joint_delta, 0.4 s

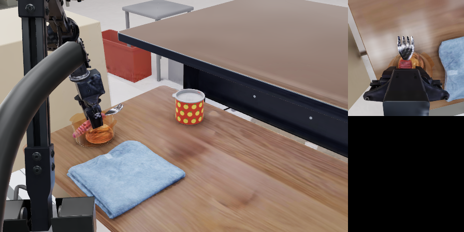R joints 49 23 10 -12 52 72, 255 256 43, 14 -5 -99, -32 -95 0, 37. Camera -120 -294 418, 65 57 -50, 66 -75 0

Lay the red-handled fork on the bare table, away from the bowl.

R499500501500500504463
